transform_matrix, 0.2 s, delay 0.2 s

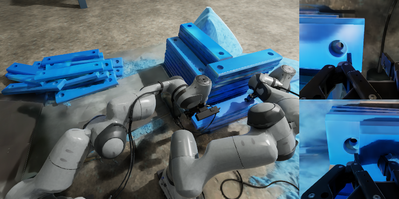R 288 -977 110, 18 -9 -98, -6 99 -10, 34. L 262 -494 142, 1 -11 -99, -7 99 -12, 51. Camera -129 -79 944, 59 -19 -78, -30 -95 0
right matrix: -0.981 -0.059 0.183 0.288 -0.076 0.993 -0.088 -0.977 -0.177 -0.100 -0.979 0.110; gripper: 0.034
left matrix: -0.998 -0.068 0.009 0.262 -0.069 0.991 -0.115 -0.494 -0.001 -0.115 -0.993 0.142; gripper: 0.051

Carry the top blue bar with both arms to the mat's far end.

right matrix: -0.981 -0.056 0.185 0.287 -0.074 0.993 -0.089 -0.961 -0.179 -0.101 -0.979 0.113; gripper: 0.000
left matrix: -0.998 -0.069 0.008 0.263 -0.070 0.991 -0.115 -0.494 0.000 -0.115 -0.993 0.142; gripper: 0.052
